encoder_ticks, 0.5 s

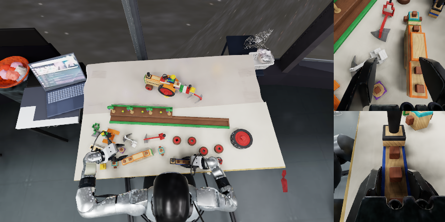R joints 5 -41 13 -9 14 -7 66, 162 -70 12, 8 91 -41, 100 -9 -1, 31. L joints 33 93 24 3 -58 -7 -72, 220 242 128, 30 -73 -62, -93 -38 0, 54. Camera 77 4 1031, 37 1 -93, -3 -100 -2
2105,1586,2200,1940,2202,1970,2801,31,2428,3102,2322,2077,1385,1967,1234,54

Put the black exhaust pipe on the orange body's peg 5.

2105,1586,2200,1940,2202,1970,2801,18,2040,3117,1915,1907,1398,2017,1384,54
